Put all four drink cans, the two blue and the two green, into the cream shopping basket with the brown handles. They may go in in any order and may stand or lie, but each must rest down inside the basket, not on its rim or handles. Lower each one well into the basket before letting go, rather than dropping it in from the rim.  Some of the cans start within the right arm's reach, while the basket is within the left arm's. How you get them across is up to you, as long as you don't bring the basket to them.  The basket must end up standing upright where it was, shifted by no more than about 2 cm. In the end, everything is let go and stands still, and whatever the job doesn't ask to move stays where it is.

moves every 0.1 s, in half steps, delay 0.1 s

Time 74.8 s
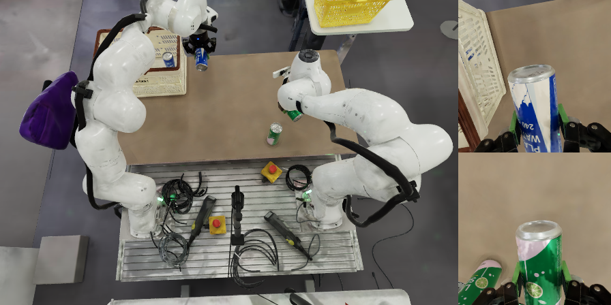C569 R560772409500600500586500551054e600656308 L464742458500600500600500505054e411669350

R382480524500522500490 L385440507
R382478524498522499490 L380452507
R382478527498522499490 L375466506
R384478528498522499490 L374474505
R382486527498522499490 L373486507
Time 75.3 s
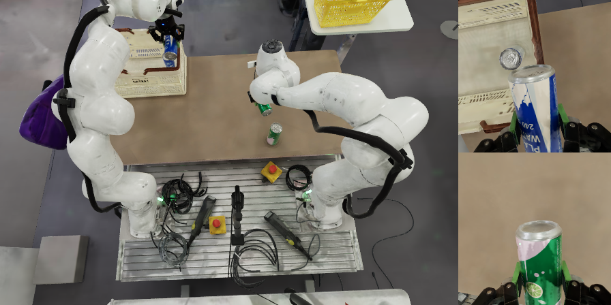C569 R526768416500600500595500530054e592657327 L429728461500600500600500505054e403664344

R381492526498520499490 L371494508
R382508527501520498490 L371504508498498499490
R385518527501520498490 L373510507
R391534526500516497490 L374516508
R393542526498516499490 L375522511
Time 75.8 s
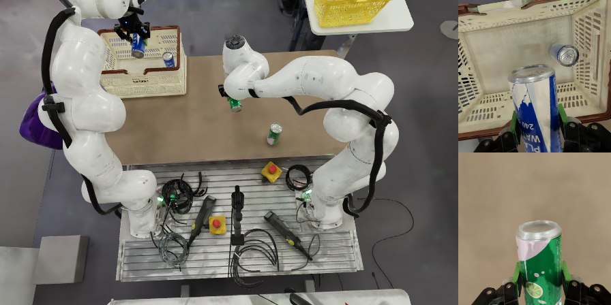C569 R499771421500600500599500514054e583662346 L398729462500600499600500506054e397664343

R415546525501512498490 L390522510
R431544520501508498490 L404518509
R457530512501506498490 L437508506
R470520509 L455504505
R489504507 L482500504
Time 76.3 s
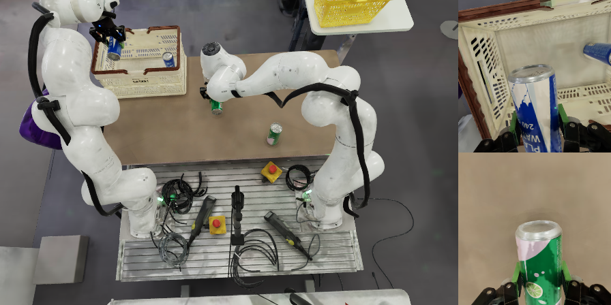C569 R480783425500600499600500506054e573674362 L373734464500600499600500506054e392665346

R498494503 L495498503
R503490502
R502492501
R502492501
R502492501
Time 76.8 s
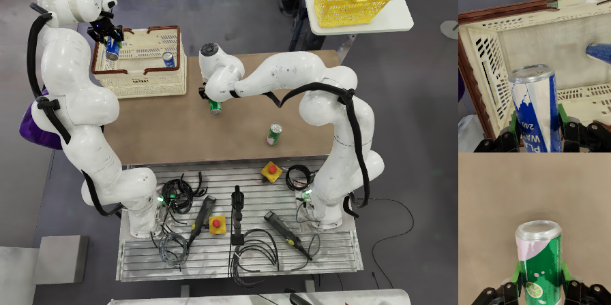C569 R479784425500600500600500506054e571675363 L372734464500600499600500506054e391666346

R503494500
hold
hold
hold
R500510500 L501518498
R500520500 L501536498
